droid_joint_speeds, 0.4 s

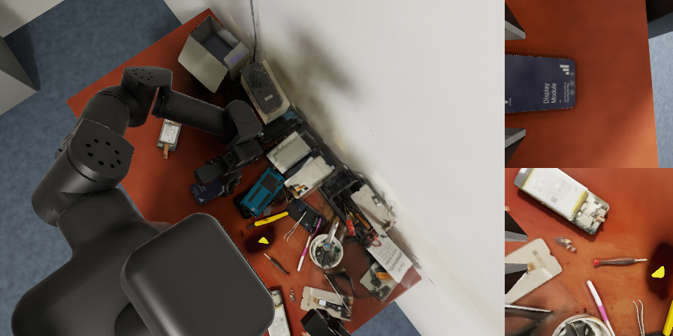R joints 58 -58 -16 -134 23 14 65, 168 -308 128, -4 28 -96, 99 16 0, 23. L joints -29 44 -71 -88 -23 -54 -89, 155 194 60, -56 6 -83, 11 99 0, 86. Camera 187 28 1048, 10 13 -99, 81 -59 0

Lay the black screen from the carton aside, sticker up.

[0.00, 0.00, 0.00, 0.00, 0.00, 0.00, 0.00, 0.77, -0.01, 0.11, 0.06, -0.10, 0.03, 0.16, 0.03, 0.18]
